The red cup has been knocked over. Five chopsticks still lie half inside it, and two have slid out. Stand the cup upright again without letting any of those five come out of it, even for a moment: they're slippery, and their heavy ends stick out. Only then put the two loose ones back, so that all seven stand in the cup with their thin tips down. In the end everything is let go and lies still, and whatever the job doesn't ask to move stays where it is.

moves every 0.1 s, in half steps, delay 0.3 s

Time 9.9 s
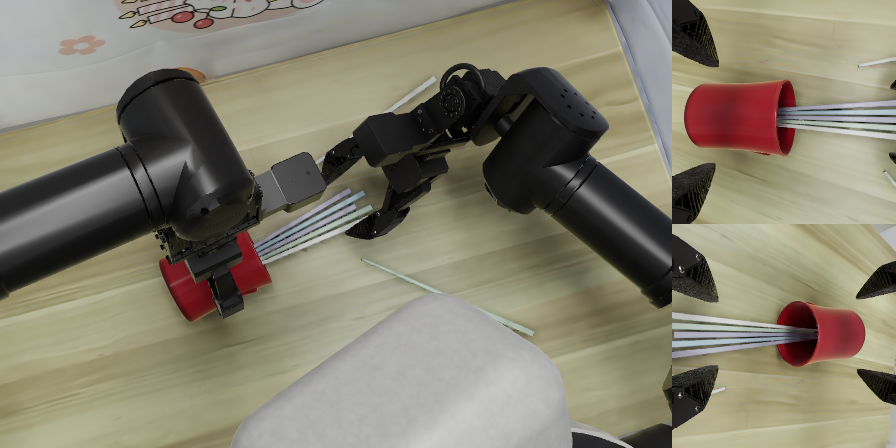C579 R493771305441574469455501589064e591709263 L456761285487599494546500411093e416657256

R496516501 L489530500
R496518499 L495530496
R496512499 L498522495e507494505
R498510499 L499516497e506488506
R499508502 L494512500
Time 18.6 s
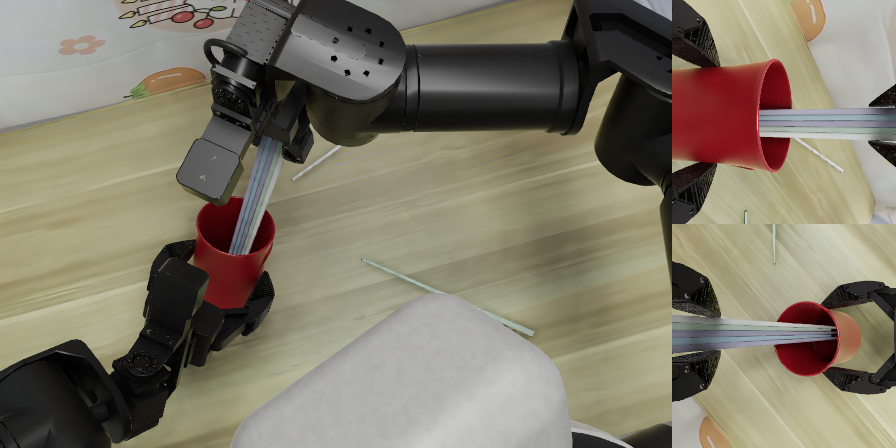C579 R476741317499600497409500541033e561674304 L464768293531564571591501460087e390675205

R479488486522478493500 L514518496525480490490
R482492485521478495500 L513518500524482491490
R481496481520480496500e471462505 L509514503525482494490
R487498483518482496500e473458505 L506514502523484495490
R489496488516486497500 L506514500517488495490
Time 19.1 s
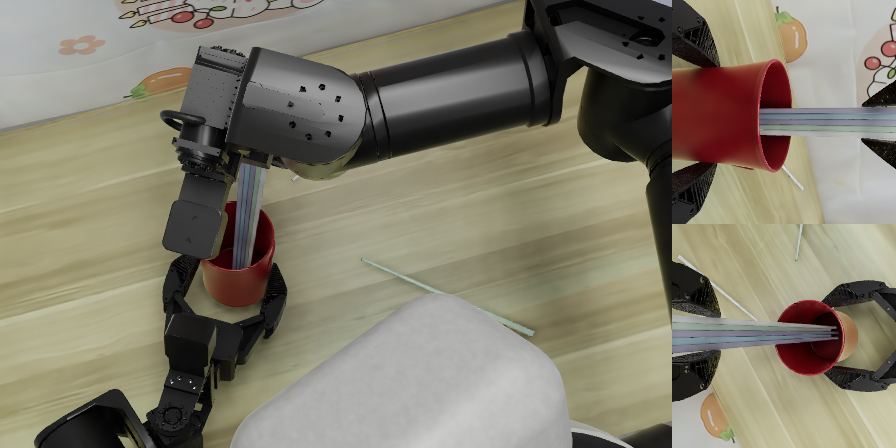C579 R472737314504599515403500524033e554666307 L466769294521541589597500477087e397688202

R491500490511490500500 L503510503513490498490
R493500491509492499500 L503506503511492500490
R493500491509492499500e483476500 L503506503511494500490
R493500491509492499500e482472502 L501504503511492498490e531528490
R494498492509492499500 L501504503511492498490e533528490
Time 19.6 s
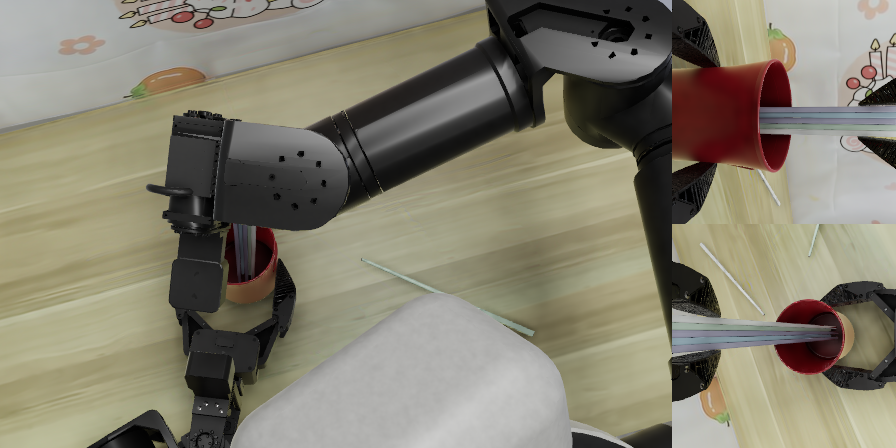C579 R469737310503596527401500512033e549660307 L467771295511524596599500489087e407700202

R494498492506494500500 L501504503507494498490
R495500496 L501504503
hold
hold
hold
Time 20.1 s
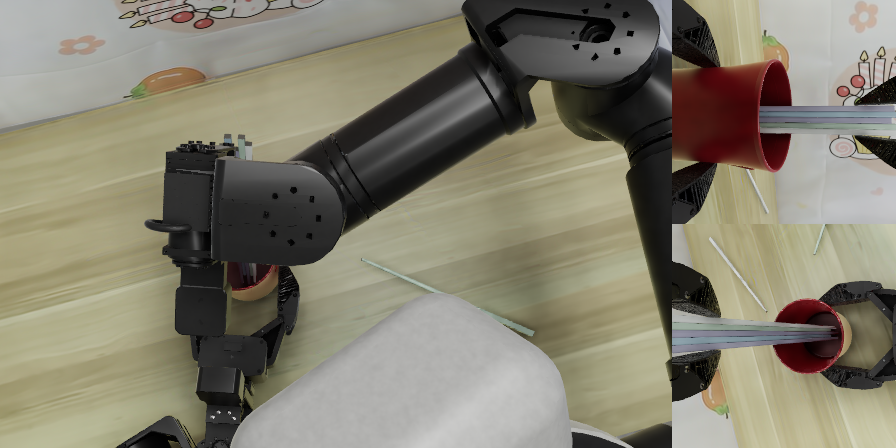C579 R468737308502594533400500506033e546657307 L467771295506516599600500494087e414706201

hold
hold
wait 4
R500500500500500500519 L500502500500500500514
R500500500500500500519 L500502500500500500506
R500500500500500500516 L501502498500500500505
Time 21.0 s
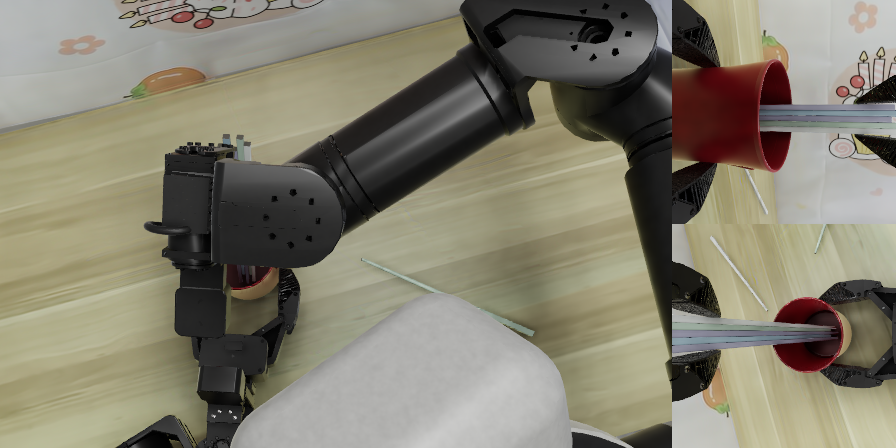C579 R467737308502594534400500506033e545657307 L467771295505515599600500495087e414706201

R500500500500500500506
hold
hold
hold
hold
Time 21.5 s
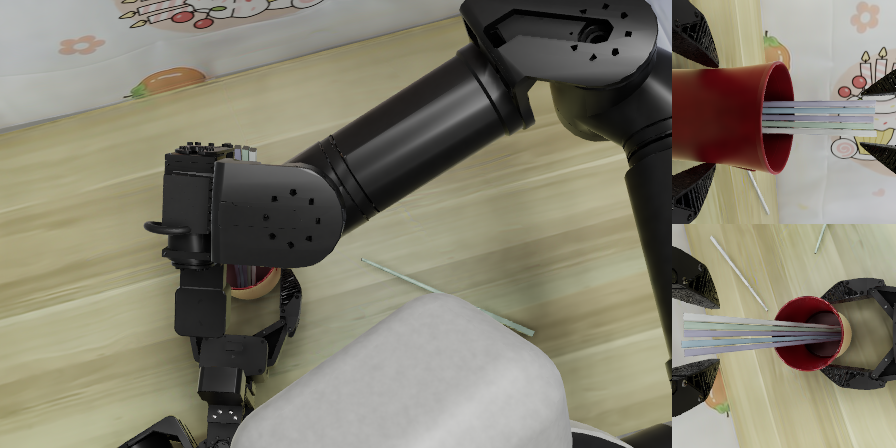C579 R467737308502594534400500506051e546657307 L467772295505516599600500495092e414706201

R499488496 L499498491
R501478492 L500496483
R519472488497504501500 L497496461
R541474487495508502500 L496494446
R561490496492514504500e550478513 L495496437
R570506501490516505500e559480512 L496494439
R566510506493514502500 L495494447
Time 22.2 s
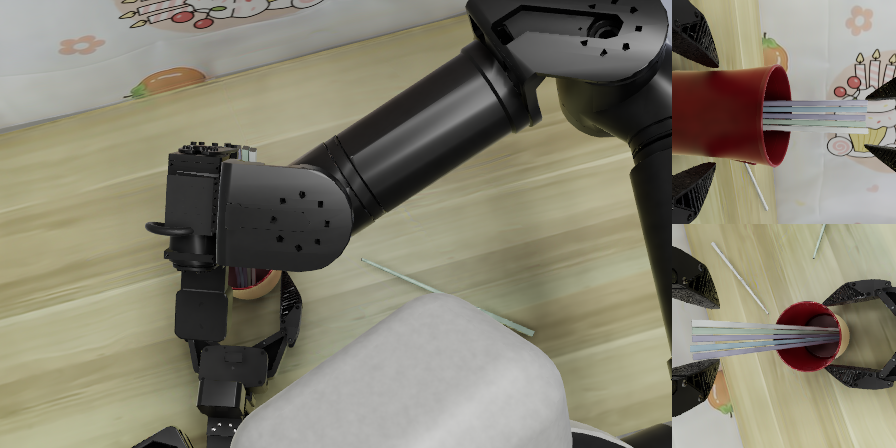C579 R470733307502594533400499508051e548656308 L467770290505515599600500494092e413706199

R561518513490516503482 L497498471
R560526517488520504482 L497500490
R563530520488522504485
R551534524488520504494
R548538534488522504500
